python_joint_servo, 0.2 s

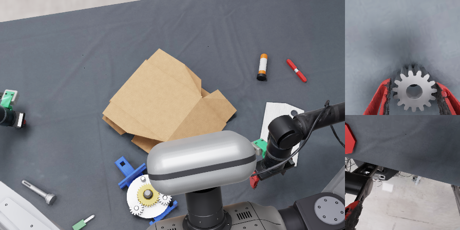R joints 25 119 -24 -2 -88 83, 154 -245 155, -29 5 -96, 21 -97 -11, 98. L joints -21 137 -131 -3 55 17, 552 491 26, 24 -9 -97, -36 -93 -1, 42. Camera -26 80 1287, 36 -8 -93, -22 -98 0
right.servo_j([0.436, 2.083, -0.425, -0.039, -1.530, 1.447])
right.gripper.move(0.098)
left.servo_j([-0.369, 2.386, -2.281, -0.060, 0.951, 0.294])
left.gripper.move(0.042)

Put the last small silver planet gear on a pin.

left.servo_j([-0.386, 2.363, -2.240, -0.049, 0.963, 0.267])
left.gripper.move(0.000)
